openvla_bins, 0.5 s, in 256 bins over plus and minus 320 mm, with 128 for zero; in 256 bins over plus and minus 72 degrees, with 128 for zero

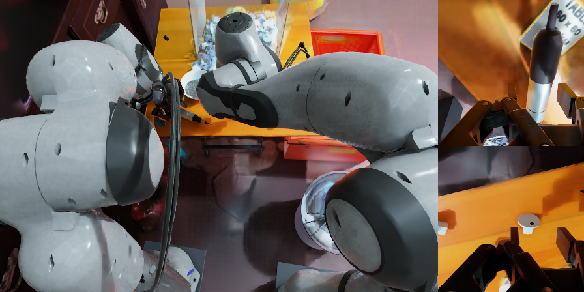R 45 -117 862, 4 38 92, -97 -22 13, 49. L -132 -115 923, 38 45 81, 43 -86 27, 52. Camera 1310, -7 -38 -92

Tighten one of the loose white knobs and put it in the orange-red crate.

128 128 128 128 129 128 141 128 128 128 128 128 128 149
